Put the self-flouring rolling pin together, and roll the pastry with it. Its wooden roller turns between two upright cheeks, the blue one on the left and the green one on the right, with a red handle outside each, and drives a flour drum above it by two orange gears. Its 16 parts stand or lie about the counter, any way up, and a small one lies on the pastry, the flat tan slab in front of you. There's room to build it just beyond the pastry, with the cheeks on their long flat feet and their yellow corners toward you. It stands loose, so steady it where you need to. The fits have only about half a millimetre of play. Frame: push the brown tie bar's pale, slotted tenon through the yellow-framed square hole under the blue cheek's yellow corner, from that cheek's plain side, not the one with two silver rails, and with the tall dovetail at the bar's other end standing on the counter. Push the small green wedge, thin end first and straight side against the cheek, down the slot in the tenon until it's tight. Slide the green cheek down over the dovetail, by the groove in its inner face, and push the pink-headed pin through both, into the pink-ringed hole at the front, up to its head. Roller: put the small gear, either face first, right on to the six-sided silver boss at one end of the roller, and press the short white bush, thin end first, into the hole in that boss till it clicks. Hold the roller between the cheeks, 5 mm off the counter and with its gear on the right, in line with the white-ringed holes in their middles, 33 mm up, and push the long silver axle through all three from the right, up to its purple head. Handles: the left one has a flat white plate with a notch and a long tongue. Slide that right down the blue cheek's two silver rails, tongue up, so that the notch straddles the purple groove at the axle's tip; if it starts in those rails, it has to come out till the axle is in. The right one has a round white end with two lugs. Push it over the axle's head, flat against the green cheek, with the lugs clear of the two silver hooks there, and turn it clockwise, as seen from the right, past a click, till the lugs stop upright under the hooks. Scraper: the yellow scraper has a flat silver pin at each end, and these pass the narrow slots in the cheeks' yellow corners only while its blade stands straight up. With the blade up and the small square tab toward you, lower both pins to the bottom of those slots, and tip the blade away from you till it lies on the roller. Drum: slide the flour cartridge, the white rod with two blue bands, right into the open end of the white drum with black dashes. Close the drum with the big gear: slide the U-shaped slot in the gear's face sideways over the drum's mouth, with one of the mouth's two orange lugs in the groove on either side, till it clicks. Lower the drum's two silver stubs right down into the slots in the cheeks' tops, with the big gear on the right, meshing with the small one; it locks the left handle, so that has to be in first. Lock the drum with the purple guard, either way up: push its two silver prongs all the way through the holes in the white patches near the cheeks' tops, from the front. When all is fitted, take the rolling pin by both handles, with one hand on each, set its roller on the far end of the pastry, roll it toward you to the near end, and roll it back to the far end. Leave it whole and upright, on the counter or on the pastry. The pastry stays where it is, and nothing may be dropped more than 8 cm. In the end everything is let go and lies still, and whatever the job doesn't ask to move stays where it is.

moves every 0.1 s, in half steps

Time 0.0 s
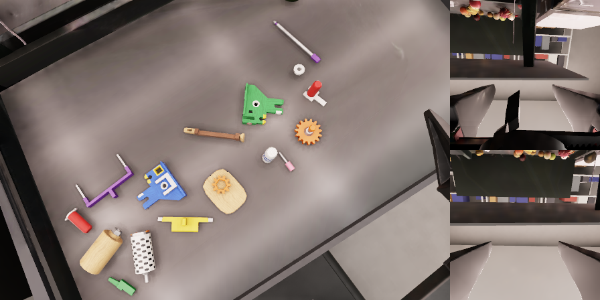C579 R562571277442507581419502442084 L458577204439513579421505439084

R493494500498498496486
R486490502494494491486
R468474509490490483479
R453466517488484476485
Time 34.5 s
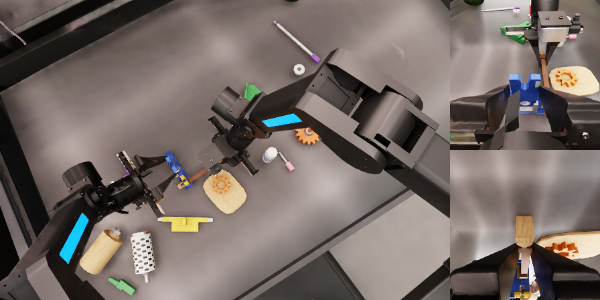C579 R496686278461587470559498419013 L469670271571550550557500418040

L497504498
R504502498 L497504498
R502502497 L497504498
L497504498
L497502498
L497502498
L497502498
L497502498
hold
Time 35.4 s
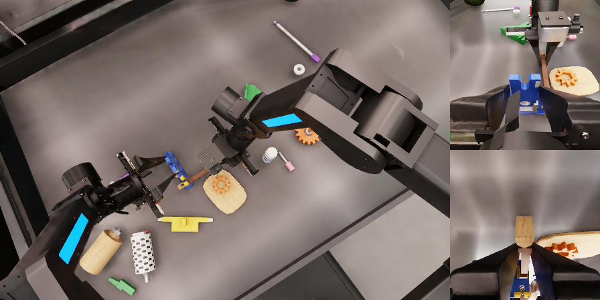C579 R496686278460586469559498419013 L468670271571549550557500418040

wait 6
L498502499499500502532
L497502500499500502532
L497502500499500502526
R502502504 L498504499499500502507
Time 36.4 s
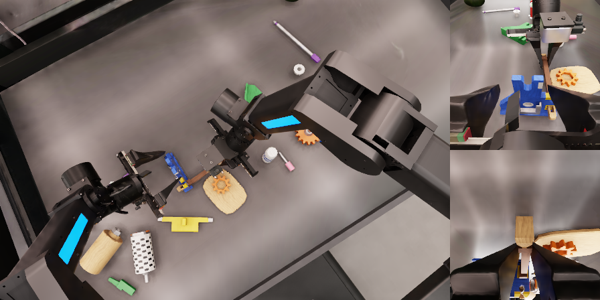C579 R496686276460586468559498420013 L468669271571549550557501418070

R502502507 L500504497
R502500507 L500504497
R502500507 L500504497
R502502507 L495500494
R502502507 L489494492
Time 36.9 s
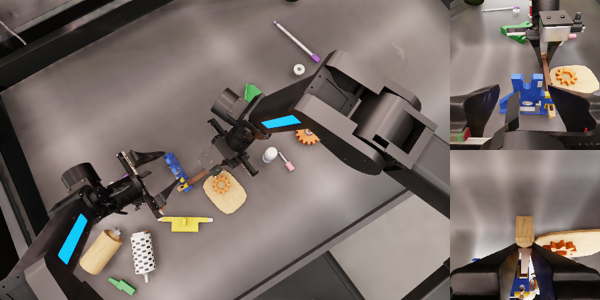C579 R496686277460586468560497420013 L468670270571549550557500418071

R502500504 L476480482502500507490
L466466475505502514490
L456444465513510532486
L457432454517514547490
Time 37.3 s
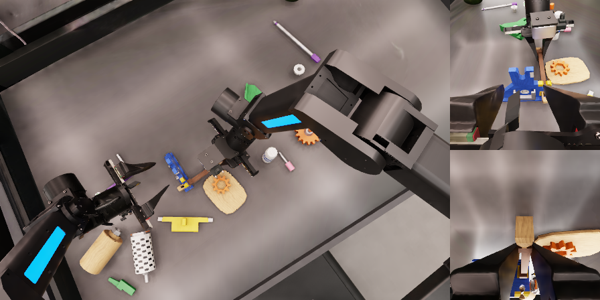C579 R496686277460586468559497420013 L463664265568554550556506417057

L464436438522520564485
L468446429527524572489
L466480418522528578485
L464506414519530581490
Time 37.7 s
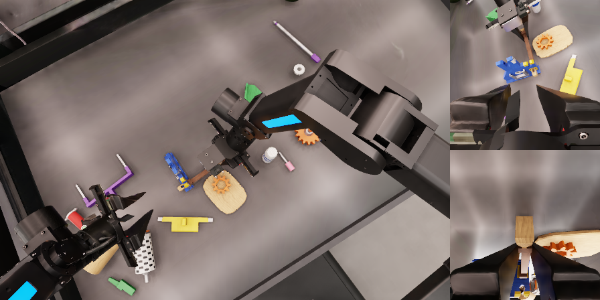C579 R496686277460586468559498420013 L458655247546575548531538413035

L459526410514532585495
L455530410513534587500
L452520407507534588500
L451508404500534587500
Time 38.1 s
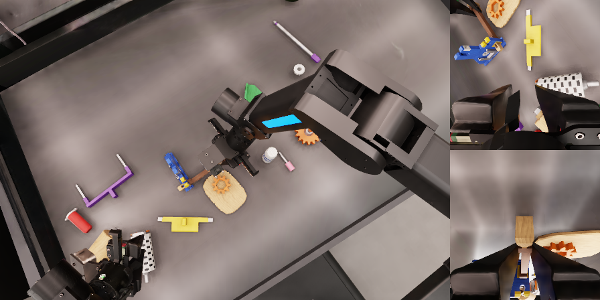C579 R496686277461586469559498420013 L454661225514589544490546411033

L450514413495532584500
L449526418491530580500
L453552426487526572500
L455570430484524565500
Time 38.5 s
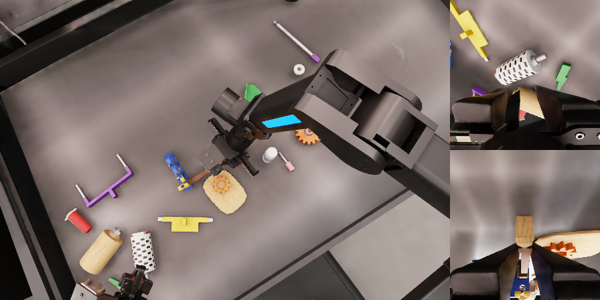C579 R496686277461586469559498420013 L449671207482592536458525413033

L466566435484520558500
L475554437484516553500
L479530455490512540500
L484512468493508530500
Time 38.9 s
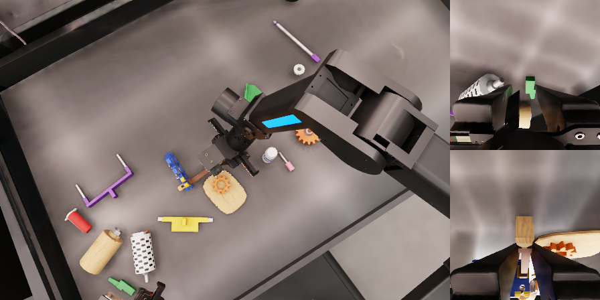C579 R496686277461586469559498420013 L447682195463588529446505416033

L484498491499504519500
L489492502502502511500
L490490507504502505500
L495492504
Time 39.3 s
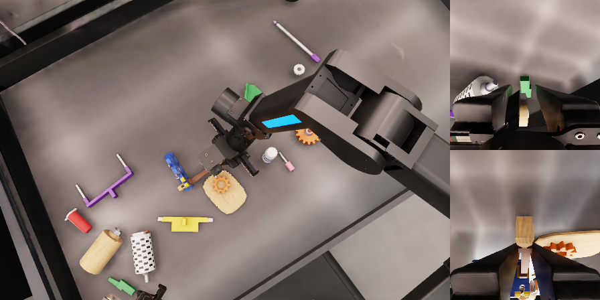C579 R496686277461586469559498420013 L445683193457586528444499417033

L496492505
L496492505
L495492506
L496494505
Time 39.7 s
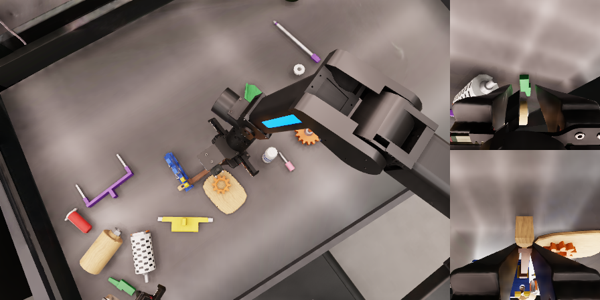C579 R496686277461586469559498419013 L445682194457585529444500417033

L498496503
hold
hold
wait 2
L498506503
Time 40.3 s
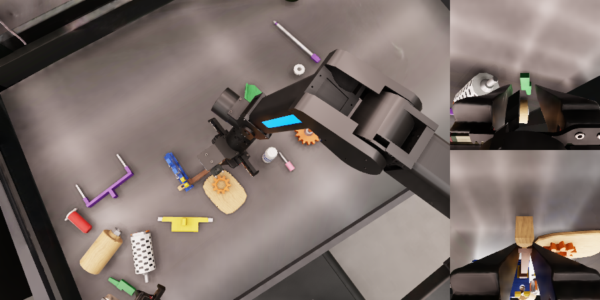C579 R496686277461586469559498419013 L445682194456585529444500417033

L494512505
L492524507
L494534505
L495534504
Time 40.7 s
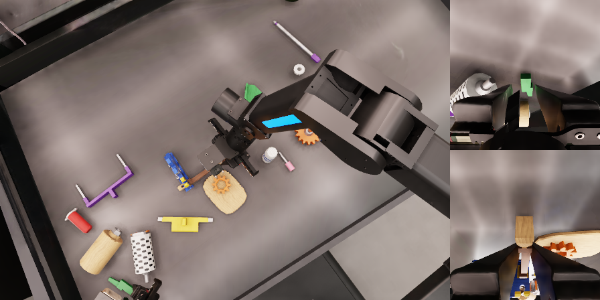C579 R496686277461586469559498419013 L442686197455584530444500417033

L496528502
L500522497
L501516496
L504510495
